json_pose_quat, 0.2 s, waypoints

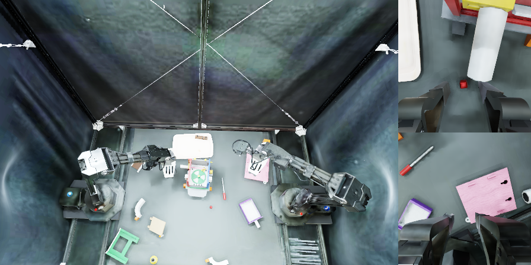R 146 -271 171, 0 -1 -100, 86 -50 0, 29. L 169 135 27, 1 -3 -100, -100 -9 -1, 37. Camera -212 12 1254, 44 -1 -90, 2 -100 2
{"right": {"position": [0.146, -0.271, 0.171], "rotation": [0.003, 0.867, 0.498, -0.002], "gripper": 0.029}, "left": {"position": [0.169, 0.135, 0.027], "rotation": [0.007, 0.740, -0.673, 0.013], "gripper": 0.037}}

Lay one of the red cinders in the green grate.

{"left": {"position": [0.169, 0.141, 0.013], "rotation": [0.000, 0.743, -0.670, -0.004]}}
